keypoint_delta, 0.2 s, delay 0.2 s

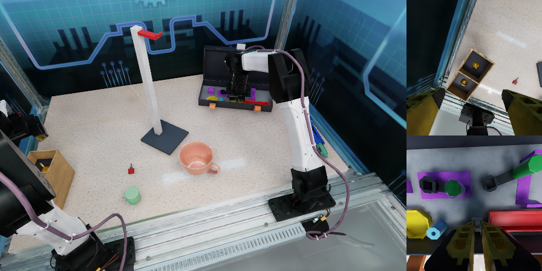R 149 671 796, 4 97 24, 99 0 -14, 10. L -476 466 373, -16 97 20, 80 0 60, 93. Camera 694, 0 75 66, 100 0 0

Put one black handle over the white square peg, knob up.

R497499501509499503490500507 L500500500500500500500500501
